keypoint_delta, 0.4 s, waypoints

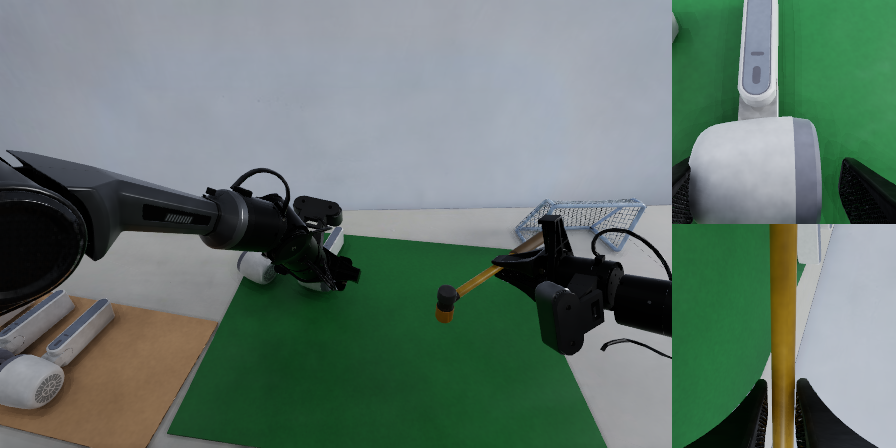R 252 338 361, -54 45 71, -30 -89 34, 13. L -22 428 438, 18 83 53, 94 1 -34, 73. Camera 470, 1 59 81, 100 -2 0

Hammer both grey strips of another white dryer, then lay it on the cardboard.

R500500500496489504504511496 L497500502504499501494500501
